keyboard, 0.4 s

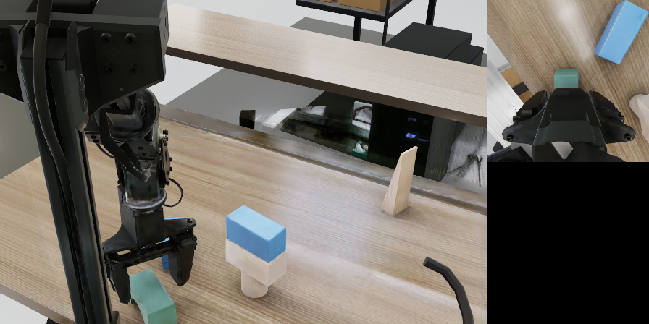R -94 458 522, 0 100 -4, 88 2 48, 51. Camera 502, 0 52 85, 100 0 0

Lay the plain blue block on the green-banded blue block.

> d12 r22 w72 i1 e14
